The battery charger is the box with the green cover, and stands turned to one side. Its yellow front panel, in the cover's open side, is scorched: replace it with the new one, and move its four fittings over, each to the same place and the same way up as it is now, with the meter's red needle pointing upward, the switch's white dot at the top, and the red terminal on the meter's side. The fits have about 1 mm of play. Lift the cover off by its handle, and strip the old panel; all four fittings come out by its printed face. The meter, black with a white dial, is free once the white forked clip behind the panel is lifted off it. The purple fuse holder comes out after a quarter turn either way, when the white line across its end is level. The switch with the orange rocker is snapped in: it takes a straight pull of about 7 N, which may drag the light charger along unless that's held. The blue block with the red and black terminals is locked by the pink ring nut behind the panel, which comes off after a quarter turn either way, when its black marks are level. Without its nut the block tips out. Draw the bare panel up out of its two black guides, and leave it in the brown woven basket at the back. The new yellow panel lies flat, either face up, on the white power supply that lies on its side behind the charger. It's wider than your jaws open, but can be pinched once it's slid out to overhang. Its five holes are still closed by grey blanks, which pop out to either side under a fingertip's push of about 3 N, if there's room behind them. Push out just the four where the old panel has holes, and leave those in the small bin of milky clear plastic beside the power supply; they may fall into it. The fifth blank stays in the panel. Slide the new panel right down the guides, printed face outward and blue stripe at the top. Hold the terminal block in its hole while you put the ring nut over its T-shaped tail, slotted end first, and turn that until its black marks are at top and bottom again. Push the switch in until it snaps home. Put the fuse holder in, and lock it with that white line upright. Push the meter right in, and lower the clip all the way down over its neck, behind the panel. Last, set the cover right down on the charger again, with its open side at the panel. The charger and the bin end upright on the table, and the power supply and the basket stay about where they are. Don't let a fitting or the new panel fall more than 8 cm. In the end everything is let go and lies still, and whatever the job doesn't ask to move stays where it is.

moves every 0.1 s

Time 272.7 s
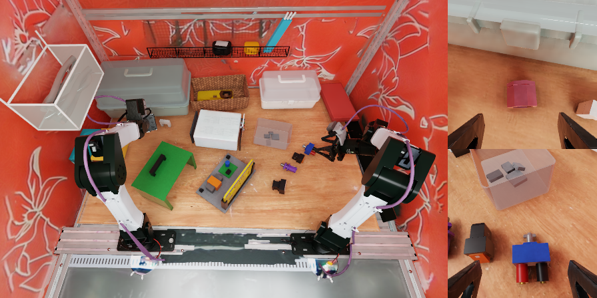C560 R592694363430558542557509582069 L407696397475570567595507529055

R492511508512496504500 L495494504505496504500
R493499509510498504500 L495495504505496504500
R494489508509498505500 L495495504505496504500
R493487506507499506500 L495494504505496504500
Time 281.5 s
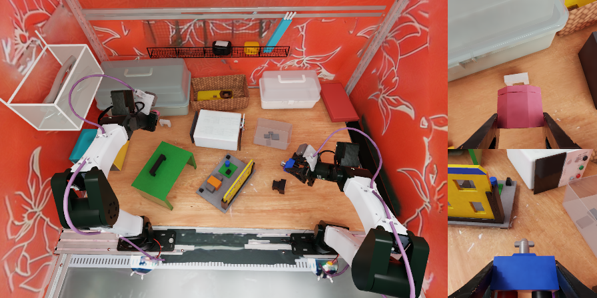C560 R553681334424548543550501587043 L430670383518569570594508467032

R461497470500511499490 L584493444504565498490
R466497475500512499490 L583492443504565497490
R471497481499514499490 L582493441503565496490
R476500490498516498490 L580493438503564496490
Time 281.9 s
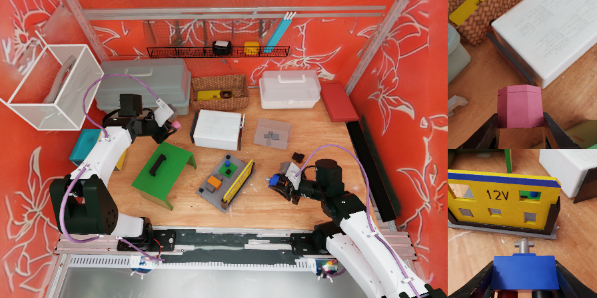C560 R537681318422548540546500589043 L451670370552570549562508422032

R479502496499517497490 L578489438503564495490
R482503499500518499490 L576489438503563494490
R483500500503519501490 L574490437502562493490
R487509504505519503490 L572492435500561493490
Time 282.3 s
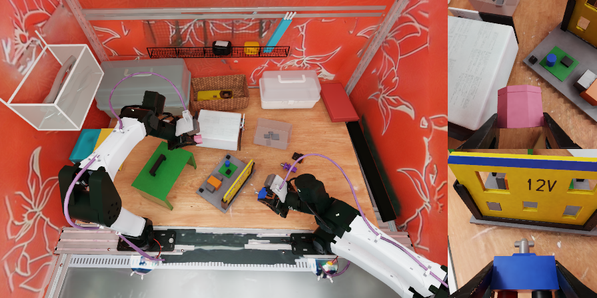C560 R528686308425555536546503589043 L474669356570570512508510401032

R490518508507519505490 L570492435499560493490
R493518518507517506490 L565500435499558493490
R492509525507515507490 L560509434497555492490
R485487532509513510490 L538528449496539493490
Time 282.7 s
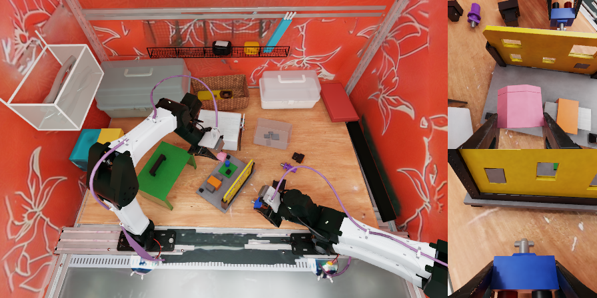C560 R526699306429559539550503586043 L495674340566570473454510412032

R479472534511510512490 L520542466496523493490
R478467533511509512490 L507544480496510493490
R479468532511508511490 L504545488496503493490
R483467529511508511490 L509536493498502492490
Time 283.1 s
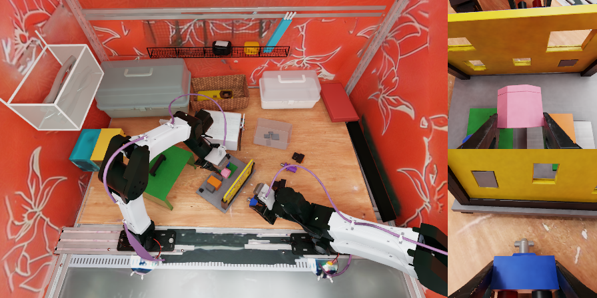C560 R523702309430559540551503586043 L497689333561570463443506418032

R485463527511508512490 L512530494498502492490
R489465523510508511490 L512515494498502492490
R493471520509508509490 L510505494497501492490
R495474519508508508490 L505499493497501494490
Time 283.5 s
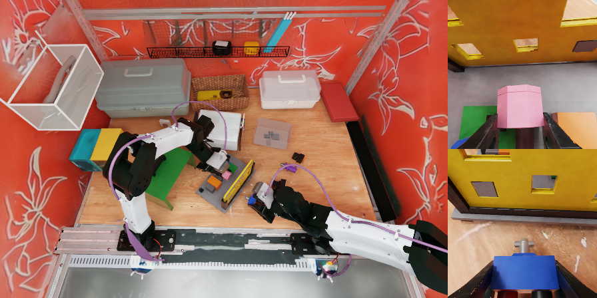C560 R522700309429557541551503586043 L498696335562570465443510418032

R495474519508508508490 L502499493497500497490
R495474519508508508490 L501498491496500497490
R495475519508508507490 L501498490495500497490
R495475519508508507490 L501498490495501497490
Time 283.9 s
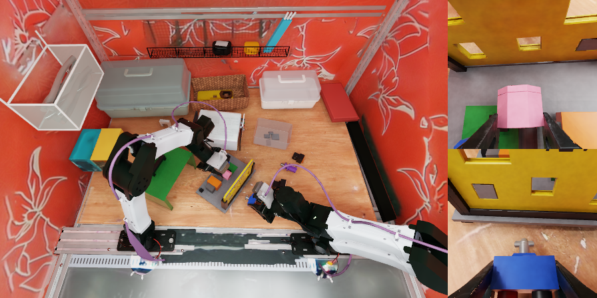C560 R522700310428557541552504586043 L498696336562570466443511418032

R495475519508508507490 L501497490495501497490
R495475518508507507490 L501497489495501497490
R495475518508507507490 L501497489495501497490
R495475518508507507490 L502497489495501497490
R495476518508507507490 L502497489495501497490
R495476518508507507490 L502497489495501497490
R495477517507507507490 L501497489495501497490
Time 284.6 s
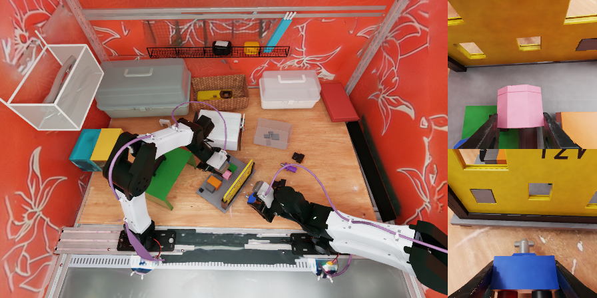C560 R521699310428555542553503585043 L498696335562570466443511418032

R496479516506506506490 L501497489495501497490
R496480515506506505490 L501497490495501497490
R497480515506506505490 L502497490495501497490
R496480514506506505490 L502497490495501497490
R496480514506506505490 L502497490495501497490
R496480514506506505490 L501497491495501497490
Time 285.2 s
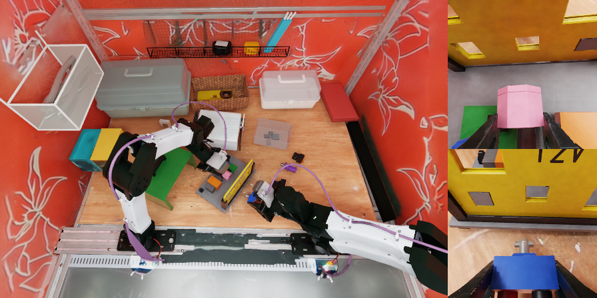C560 R521699311428555543553503585043 L498696335562570466443510418032

R496480514506505505490 L501497491495501497490
R496481513506505505490 L501497491496501498490
R495481512505504505490 L501497491496501498490
R495482511505504505490 L501497491496501498490
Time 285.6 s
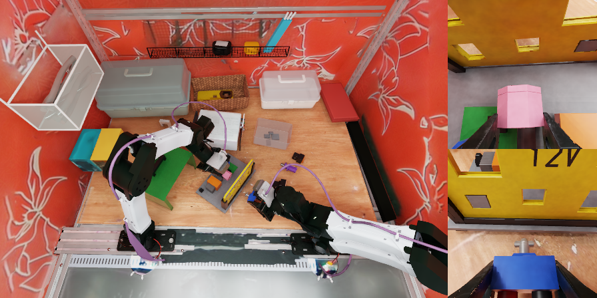C560 R522698312429554545554502584043 L498696335563570465443510418032

R496483511504504505490 L501497492496500498490
R496483511504504505490 L501497492496500498490
R496483510504504505490 L501497492496500498490
R496483510504504504490 L501497493496500498490
R496483510504503504490 L501496493496500498490
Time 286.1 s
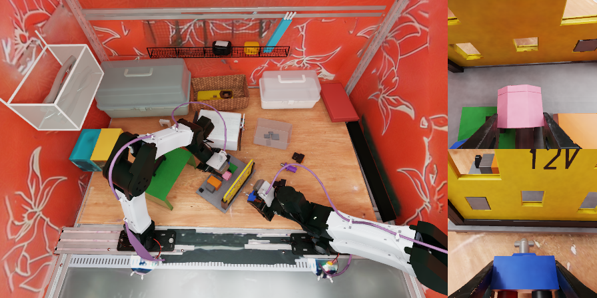C560 R522698312429554545555502584043 L498696335563570465443510418032

R496484510504503504490 L501496493496500498490
R496484510504503504490 L501496493496500498490
R496484510504503504490 L501496493496500498490
R496484510504503504490 L501496493496500498490
R496484510504503504490 L501497493497500498490
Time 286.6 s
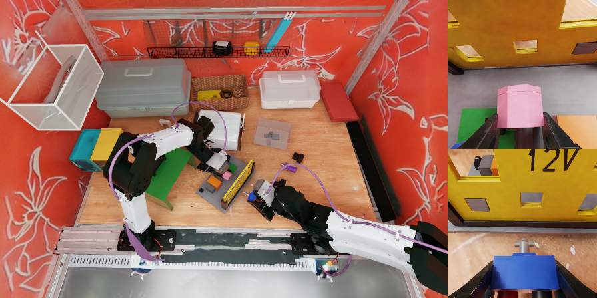C560 R521697312429553546555502583043 L498696334563569464443509418032

R496485509504503504490 L500497494497500498490
R497489507503502503490 L500497497
R499494504502502502490 L501497499
R500498502 L501497499
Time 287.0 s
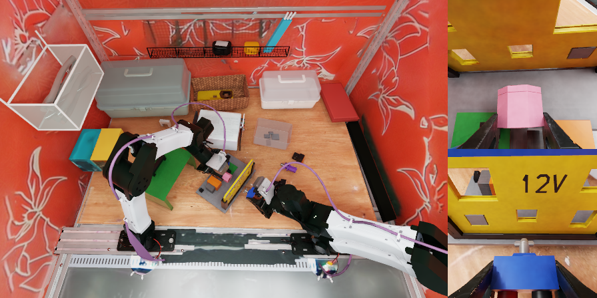C560 R520695314428550548556501583043 L498696333564567463443508418032

R500498502 L501497499
L500498500
L500498500
L500498500
L501498499
L501498499
R497499501 L500498499
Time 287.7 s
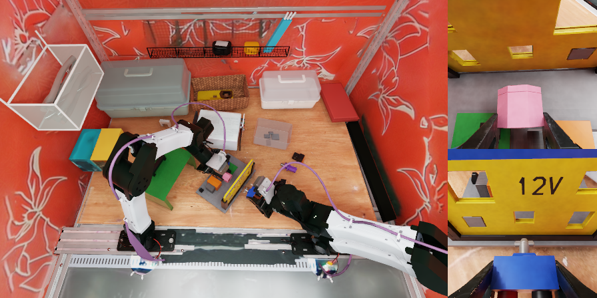C560 R521694314428549549557501582043 L499696333564567463443508418032

R495499502
R493500503501500501490 L500498500
R492501504 L500498500
R492501505 L500498500
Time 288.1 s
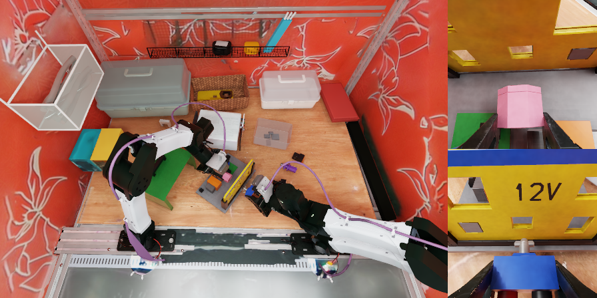C560 R519695316429549550558501581043 L499696333564567463443508418032

R491499505 L500498500
R490497505 L500498500
R489497504 L501498500
R492499503 L501498500
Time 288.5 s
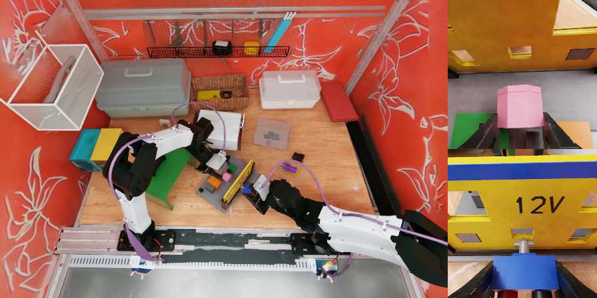C560 R517694317428548551558501581043 L498696333564567462443508418032

R495500501
R498500499
R498500498
R499501498
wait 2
R499501499
R499501499
hold
R499501498
R499502498
R499501498
R498503500
R497504501
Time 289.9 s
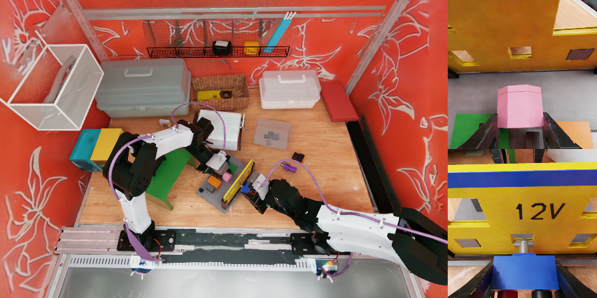C560 R516694318428548551558501581043 L498696333564567462443508418032

R494504502500499500490
R493503503501499501490
R491500504501499503490
R490498505502499504490
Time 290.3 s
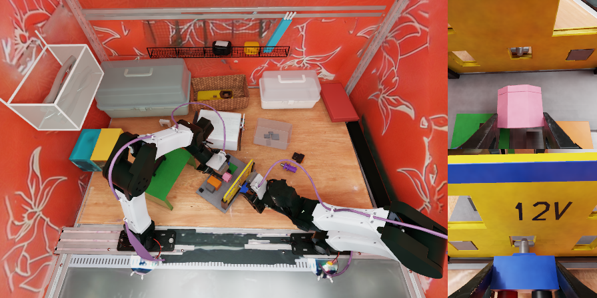C560 R515696319428548551558501581043 L498696333564567462443508418032

R492497503502499503490
R494496501501499503490
R496496499
R498498499
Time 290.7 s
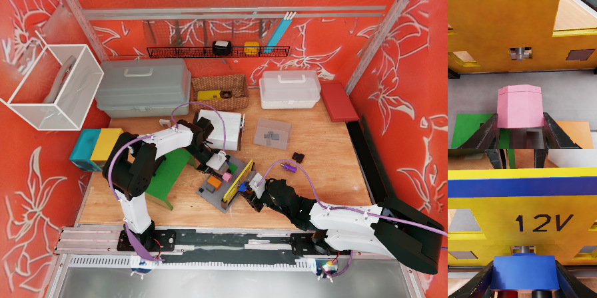C560 R513695320427546551558501581043 L498696333564567462443508418032

R498500499
hold
hold
R499501498
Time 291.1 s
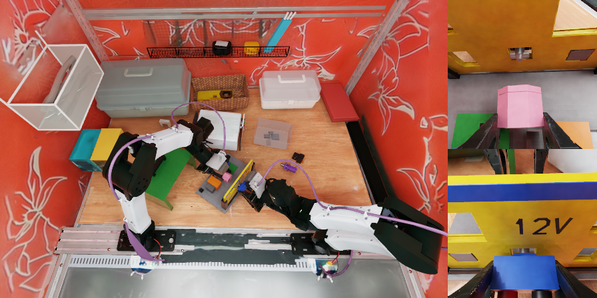C560 R513694320427545552558501581043 L498696333564567462443508418032

R499502498
R499502498
R500502498
R500502498
R500502499
R499501499
R497501500
R496501500
R496502500
R496501501
R495501501
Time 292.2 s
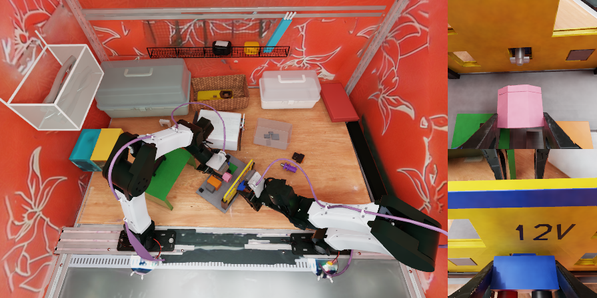C560 R512695321427545552558501581043 L498696333564567462443508418032

R496501501
R497501499
R498500499
R498500499
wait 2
R498500499
R498501499
R498500499
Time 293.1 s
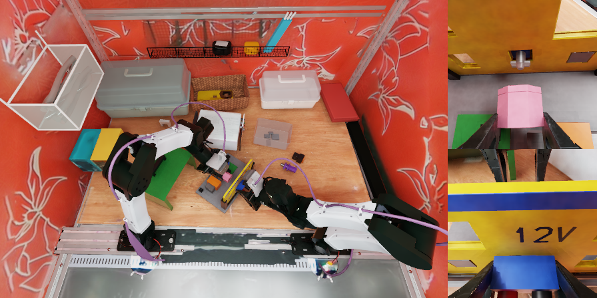C560 R511695321427545552558501581043 L499695333564567463443508418032

hold
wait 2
L503502498499502500490
L507504496498504500490
L510505493498504500490
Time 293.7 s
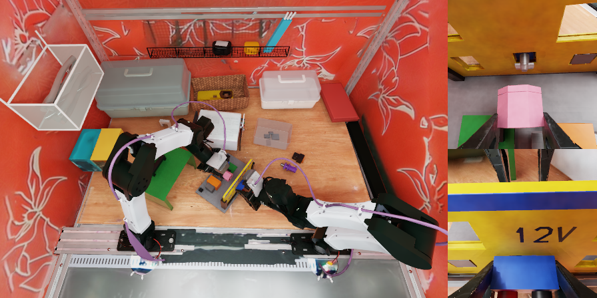C560 R511695321427545552558501581043 L500694334565567463443510418032

L511507489497504500490
L507511489496502501490
L503511493496501501490
L501512496496500502490
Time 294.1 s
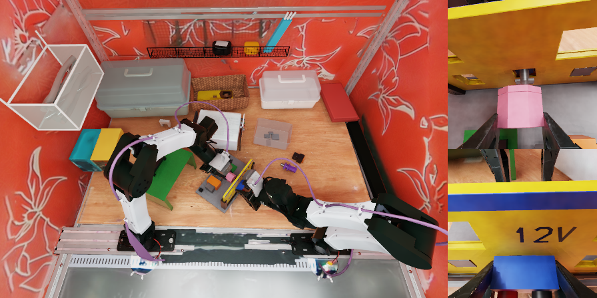C560 R511695321427545552558501581043 L502693332564566461441511420032

L500512496496500502490
L500512496497500502490
L500512496496500502490
L500512497496500502490
L500512497497500502490
L500512496497500502490
L500512496496500502490
L500512496496500502490
L500512497497500502490
L500512497497500502490
L499514496496500502490
L498515496495500502490
L498515496495500502490
L498515496495500502490
L498515496496500502490
L498514496496500502490
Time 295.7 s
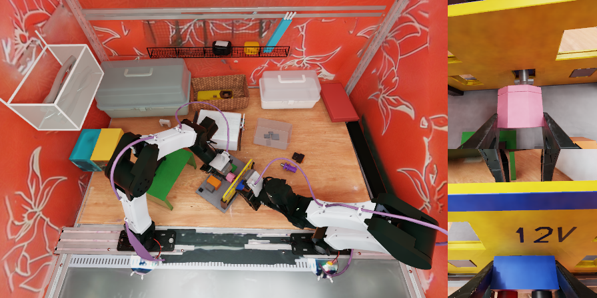C560 R511695321427545551558501581043 L502694331564566460441510420032

L498513496497500502490
L498510497497500502490
L498510497497500502490
L498510497497500502490
L498510497498500502490
L498509497
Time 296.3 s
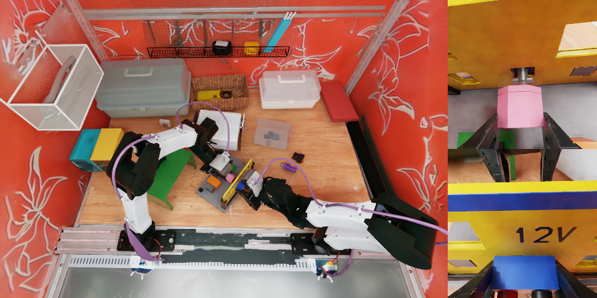C560 R511695321427545551558501581043 L502695331564566460440509420032

L498508497
L498508497
L498508497
L498508497
L498508497
L498508497
L497508497
L498506497
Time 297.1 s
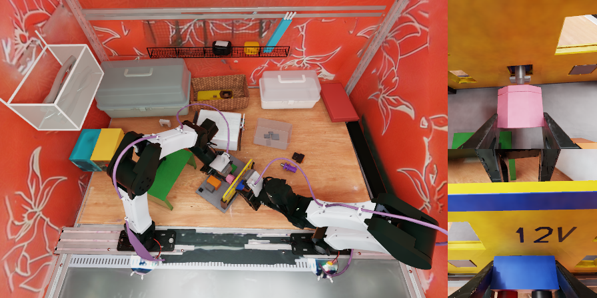C560 R511695321427545551558501581043 L502696331563566459440508420032

L498504499
L499501500
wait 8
L501500498
L503500497
L506500495
L510499493
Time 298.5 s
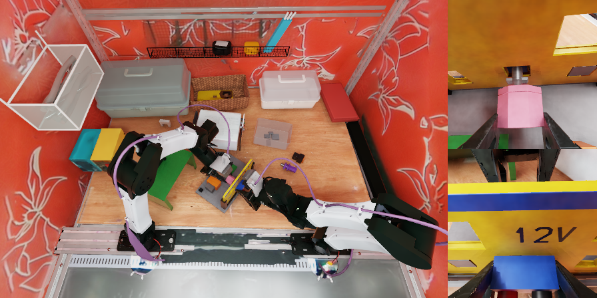C560 R511695321427545551558501581043 L502697330563566458440506420032

L512499492
L513498492
L512497492
L512495492
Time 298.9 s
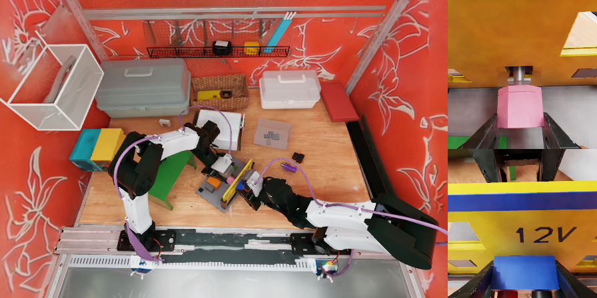C560 R511695321427545551558501581043 L502698330562567460442504418032

L511494491501502498490
L511493491500503497490
L511493490500503497490
L511493490501503497490
L511492491501503497490
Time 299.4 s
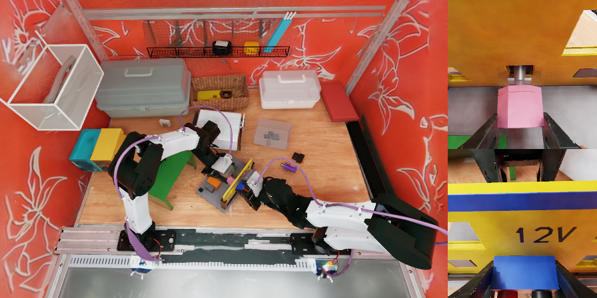C560 R511695321427545551558501581043 L502699330562567460443503418032

L511493491501503497490
L511492491501503497490
L511492491501504496490
L511492491501504496490
L511492491501504496490
L511492491501504496490
L506493496502502497490
L501494502502500498490
L498493505502499498490
L495492509503497498490
L496489509503497498490
L497487508504498497490
L498487506504499498490
L498487505504499498490
L499490505503499498490
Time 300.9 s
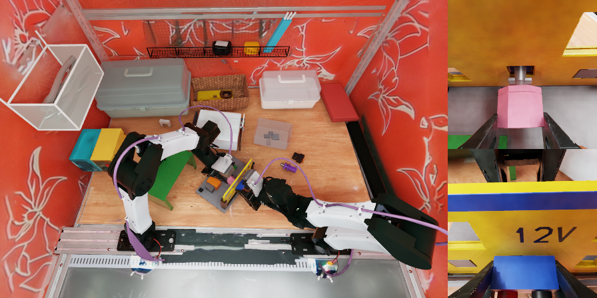C560 R511695321427545551558501581043 L503698330562567460443504418032

L498492504502499498490
L498492505
L498492505502499499490
L498492504
L498492505
L498492505502498499490
L498492505502498498490
L498492505502499498490
L497492506502498498490
L498492505502499499490
L498492505502499499490
L498492504502499498490
L498492505502498498490
L498492505502499498490
L496491508503498498490
L494489511503496498490
L494487511504496498490
L494485511504496497490
L495484510505497497490
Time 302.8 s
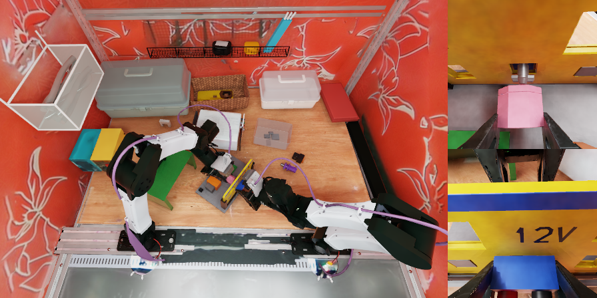C560 R511695321427545551558502581043 L502697331563567461444505417031

L496485509505497497490
L496487507504498498490
L496489507503498498490
L498494504502499499490
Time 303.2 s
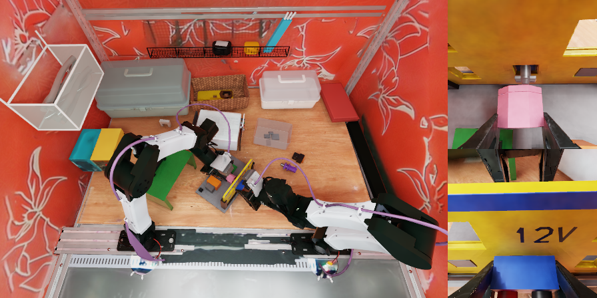C560 R511695321427545551558502581043 L502696331564567462444506417031

L499497502501499500490
L499497502
L498497503
L497497504
L497497504
L497497504
L497497504
L497497504
L498497503
L499497503
L499497502
L499496502
L499497502
L499496502
L499496503
L499496503
L499496503
L499496503
L502496500501501499490
L504496496501502499490
L506496495501503499490
L506496494502503499490
L507496494502504499490
L508496493502504499490
L509497494502504498490
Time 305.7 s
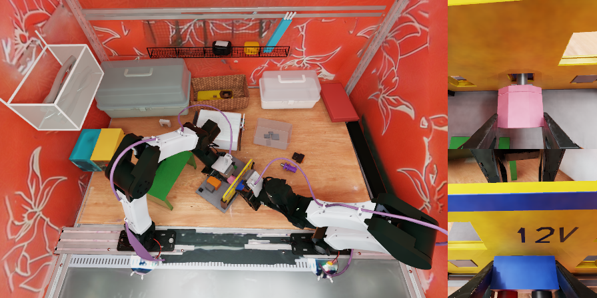C560 R511695321427545551558502581043 L503696330563567461443506418031

L509497495503504498490
L508497496503503498490
L508497497503503498490
L506497498503502498490
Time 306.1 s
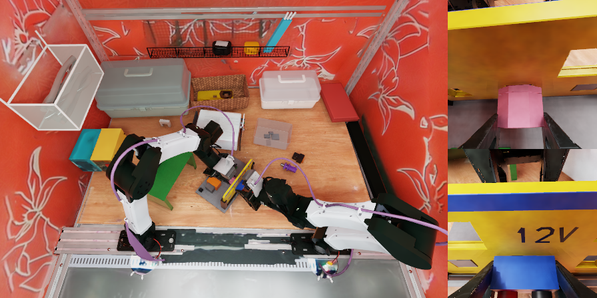C560 R511695321427545551558502581043 L505696328563567460441508420031

L504497499502502499490
L503497499
L503497499
L503497500
L503497500
L503497500
L503497500
L503497499
L503497499
L503497500
L503497500
L503497500
L506493499493500502490
L508488499485500506490
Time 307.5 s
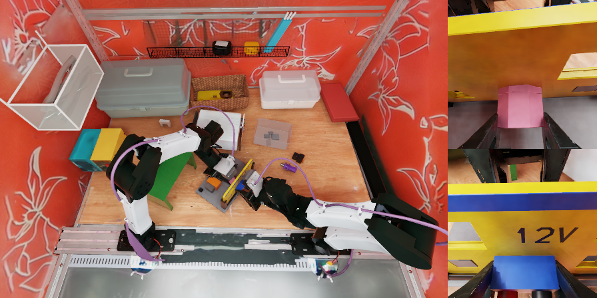C560 R511694321427545551558502581043 L505696328561568459440506420031

L507491500478499511490
R501502499 L506494499474498514490
R501502499 L505495498474498514490
R501502499 L504495497474498515490
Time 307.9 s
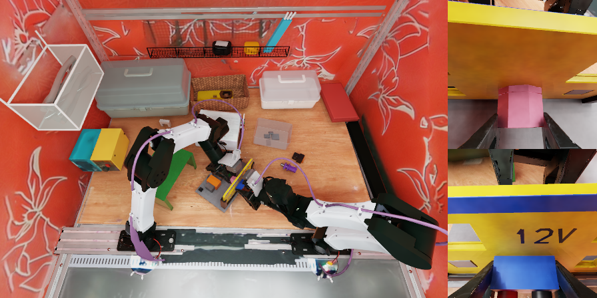C560 R511694322427545552559501581043 L505696329550567445442479422031

R500502498 L504494497475498514490
R500502498 L504494497475497514490
R500502497 L504494497482497509490
R500502498 L504494497488497505490
